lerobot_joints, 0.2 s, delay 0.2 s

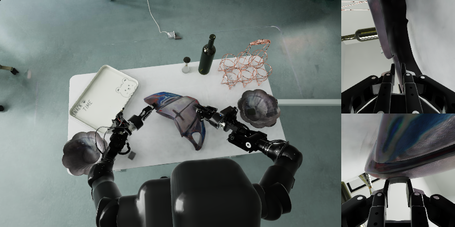R joints 36 -28 12 74 -90 -15 7, 448 -114 87, 70 62 -36, -45 77 45, 27. L joints -28 11 -46 -40 70 -26 -34, 478 121 76, 68 -71 -19, -3 23 -97, 14. Camera 74 49 1166, 31 -1 -95, -8 -100 -1
{"right_j1.pos": 36.3, "right_j2.pos": -28.4, "right_j3.pos": 12.2, "right_j4.pos": 73.9, "right_j5.pos": -90.1, "right_j6.pos": -15.3, "right_j7.pos": 6.6, "right_grip.pos": 31, "left_j1.pos": -27.7, "left_j2.pos": 10.6, "left_j3.pos": -45.6, "left_j4.pos": -39.7, "left_j5.pos": 70.1, "left_j6.pos": -25.6, "left_j7.pos": -34.0, "left_grip.pos": 16}

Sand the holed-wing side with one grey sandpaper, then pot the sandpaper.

{"right_j1.pos": 35.1, "right_j2.pos": -27.4, "right_j3.pos": 14.7, "right_j4.pos": 67.7, "right_j5.pos": -82.6, "right_j6.pos": -10.9, "right_j7.pos": 14.3, "right_grip.pos": 0, "left_j1.pos": -27.7, "left_j2.pos": 10.8, "left_j3.pos": -44.8, "left_j4.pos": -39.5, "left_j5.pos": 70.8, "left_j6.pos": -26.0, "left_j7.pos": -33.3, "left_grip.pos": 0}
